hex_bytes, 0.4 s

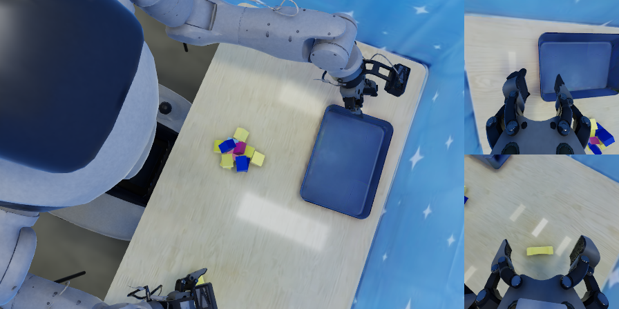R -44 1009 -174, 75 64 18, 24 -1 -97, 121. L 328 1008 290, 48 82 -30, -34 -14 -93, 51. Camera 1103, 0 99 16, 100 0 0

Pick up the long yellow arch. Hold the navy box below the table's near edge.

7887CA81584A7F17DA0008047F38858127DC7C7968
